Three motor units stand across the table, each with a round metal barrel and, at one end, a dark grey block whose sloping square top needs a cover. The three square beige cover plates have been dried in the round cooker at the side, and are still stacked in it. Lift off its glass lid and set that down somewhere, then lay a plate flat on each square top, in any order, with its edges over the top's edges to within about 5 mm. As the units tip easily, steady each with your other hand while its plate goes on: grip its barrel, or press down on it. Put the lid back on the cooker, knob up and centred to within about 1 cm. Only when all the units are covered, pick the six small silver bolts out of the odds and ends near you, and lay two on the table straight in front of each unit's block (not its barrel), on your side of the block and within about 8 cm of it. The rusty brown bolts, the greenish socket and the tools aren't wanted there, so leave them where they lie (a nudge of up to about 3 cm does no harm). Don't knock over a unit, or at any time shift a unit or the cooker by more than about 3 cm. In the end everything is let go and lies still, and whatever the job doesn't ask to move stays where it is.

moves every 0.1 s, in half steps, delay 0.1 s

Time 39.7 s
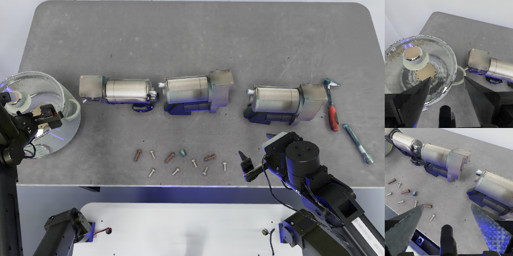C569 R541666305461566564586501552088 L399657326487570570597493525065

R480482489476490481500 L440480521467484493500
R480482489476490481500 L440490521467484493500
R480482489476490483500 L442500522469484494500
R489490493482494489500 L464504511478490496500
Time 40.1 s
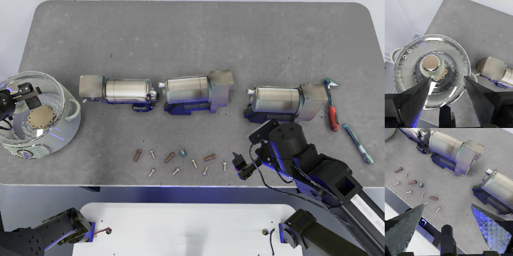C569 R536662303465580550581499559088 L387654331484584552593495536065

R492492492486496490500 L469508508483490495500
R488490491486494490500 L468506512483490495500
R487488494486494490500 L465510514483490495500
R493492494487496493500 L475508510485492496500
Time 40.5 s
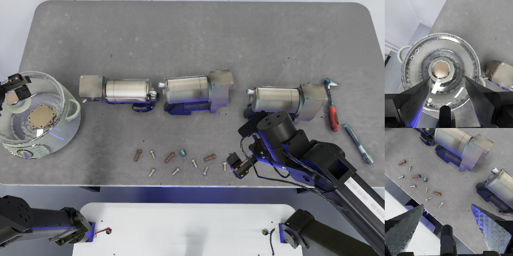C569 R533660302469586540578499562088 L381655334484590541590497543065

R495494495491496494500 L480508505488494497500
R495496495493496496500 L484510504490494499500
R495496497493498496500 L487510503490494499500
R495496497495498497500 L488510505492496498500
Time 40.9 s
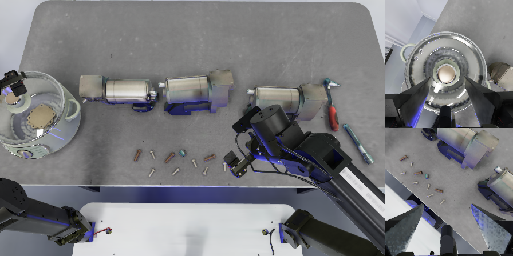C569 R532658302472589535577500564088 L377657335484593533589499546065

R495496497495498497500 L488510505492496498500
R495496497495498497500 L488510505492496498500
R497496497 L491506502494496498500
L494502500
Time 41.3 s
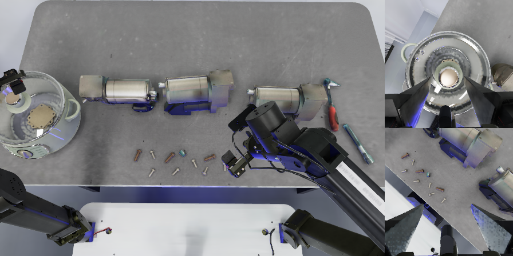C569 R531658301473591532576500565088 L375659336484594529588500548065

L496500501
hold
hold
hold
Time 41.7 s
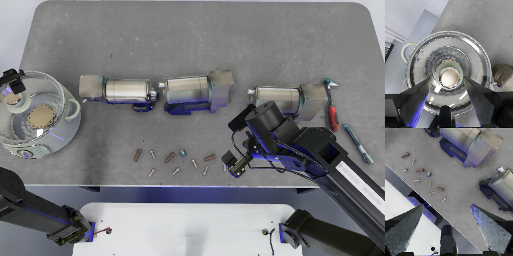C569 R531657301473591532576500565088 L375659336484595528588500548065

hold
hold
hold
hold
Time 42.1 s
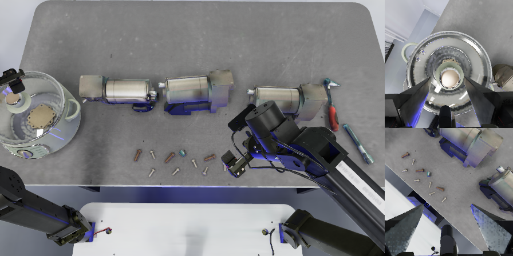C569 R531657301473591531576500565088 L375659336484595528587500549065

L503512503
L504522507500502500500
L506524510
L504518509
L502516507
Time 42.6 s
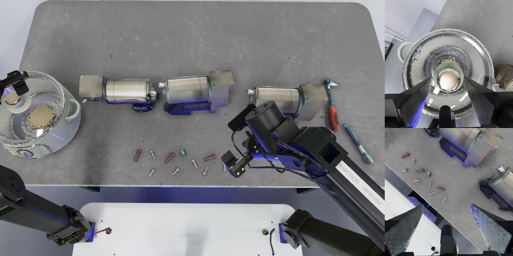C569 R531657301473591531576500565088 L375663337485595527588500548065

L501516504502502501500
L501514504
L501512502
L501506502
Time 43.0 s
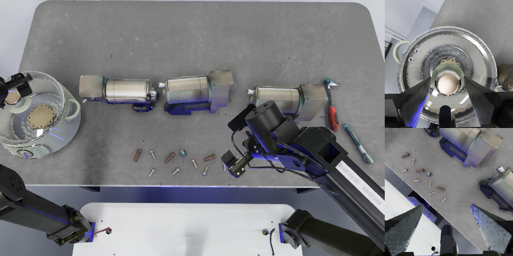C569 R531657301473591531576500565088 L376666337485595527588500548065

L503502503501502502460
L503500503502502501460
L501500502502502501470
L501500502502502501477
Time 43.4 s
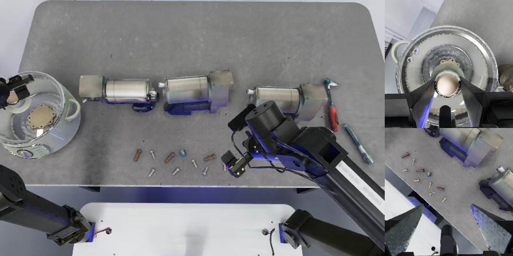C569 R531657301473591531576500565088 L376667338485595527588501548045

L501500502502502501477
L501500502502502501476
hold
hold
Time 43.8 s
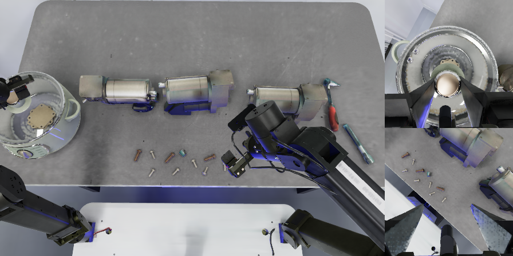C569 R531657301473591531576500565088 L376667338484595528588501548045

hold
L499478502
L499456502
L518444486
L534440474
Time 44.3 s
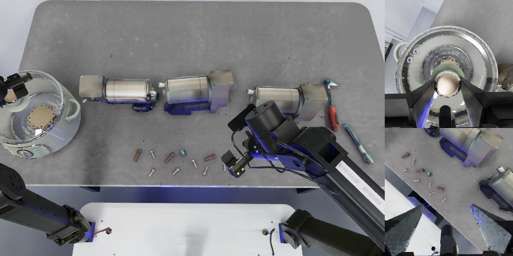C569 R531657301473591531576500565088 L376664337485595526588501547045

L548454461
L553464458506496502490
L555474455504496501490
L554478452503496503490
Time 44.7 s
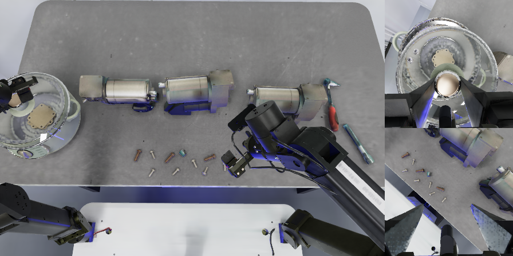C569 R531657301473591531576500565088 L386658330486595527589500545045

L552478454505496503490
L551478456505494503490
L551478456503494503490
L552478454503494503490
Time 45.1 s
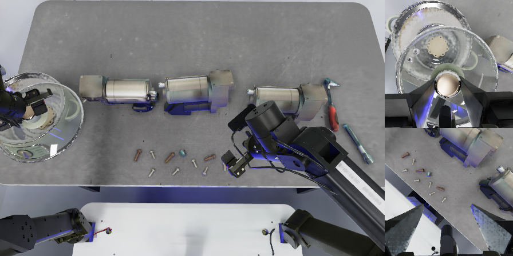C569 R531657301473591531576500565088 L398656321486595527589501545045

L552480452504494501490
L550482451505494503490
L550486453505492503490
L548486453503492503490
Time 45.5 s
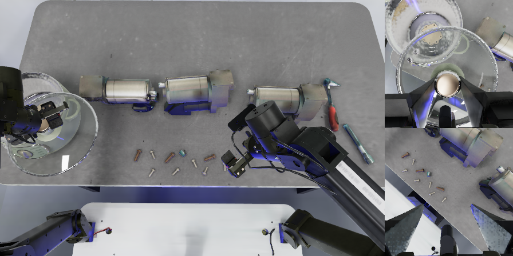C569 R531657301473591531576500565088 L409654311486595527590501544045

L548492453503492503490
L548496453503492503490
L540514459505490503490
L530530465505490503490
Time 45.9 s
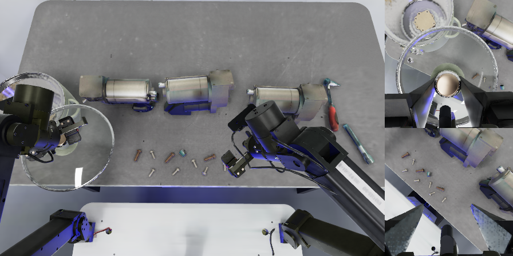C569 R531657301473591531576500565088 L421654302486595526590501543045

L514548479505490503490
L503556495509490505490
L496560507511492505490
L495558511511494505490
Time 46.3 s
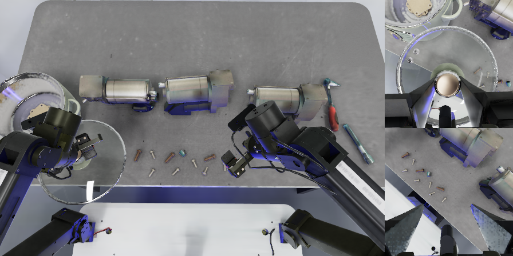C569 R531657301473591531576500565088 L425667296485596524589502545045

L493558513509494505490
L493560513510494503490
L493560513510494503490
L493556513510496503490
